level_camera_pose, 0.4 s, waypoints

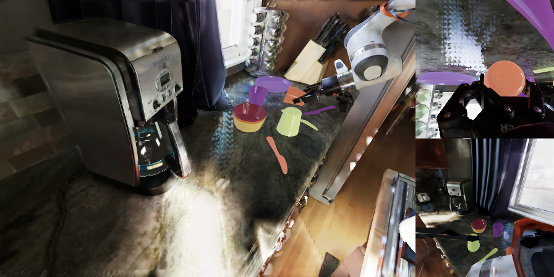R 397 400 821, -74 56 38, -46 0 -89, 67. Camera 428, 1 61 79, 100 -1 0
R599600455426556538454500411067

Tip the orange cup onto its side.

R598599455425555538455500411027
